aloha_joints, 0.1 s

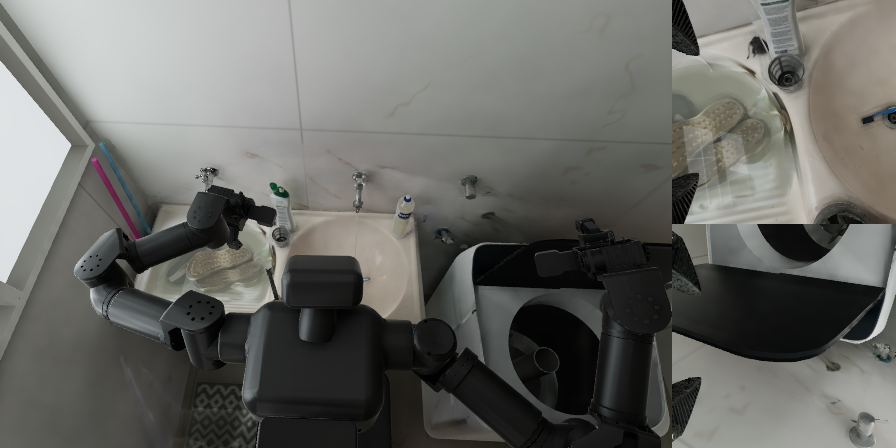R joints 87 -49 -120 -118 2 -20 79, 260 -616 510, 51 -34 -79, 86 25 45, 71. L joints -69 70 -72 -135 -13 50 -84, 404 260 237, 15 -3 -99, -96 22 -15, 95. Camera -196 -38 1363, 49 1 -87, 4 -100 1
[-1.206, 1.229, -1.263, -2.353, -0.226, 0.880, -1.465, 1.00, 1.519, -0.853, -2.098, -2.066, 0.041, -0.344, 1.379, 0.75]

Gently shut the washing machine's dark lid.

[-1.206, 1.229, -1.263, -2.353, -0.226, 0.880, -1.465, 1.00, 1.526, -0.873, -2.041, -2.056, 0.091, -0.333, 1.324, 0.76]
